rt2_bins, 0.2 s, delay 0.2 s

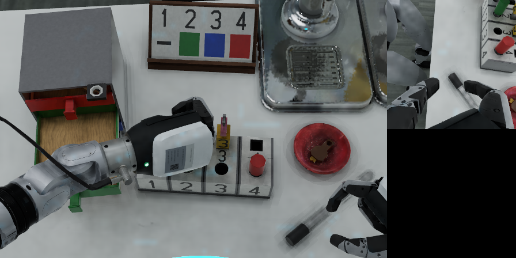R 218 -186 130, 2 69 -72, 99 6 9, 33, tips 11 108 170, 8 162 177, -1 112 105, -22 117 102, -41 128 102. L 390 31 126, 76 -3 -65, -5 -100 0, 10, tips 13 119 159, 19 150 172, 17 111 102, 38 117 97, 57 126 94. Camera -18 -4 843, 48 3 -88, 2 -100 -3

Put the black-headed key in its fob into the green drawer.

0 128 128 128 128 128 128 156 128 128 128 128 128 128 128 128 128 128 128 128 128 128 128 128 128 142 128 128 128 245 128 128 128 128 128 128 128 128 128 128 128 128 128 128 128
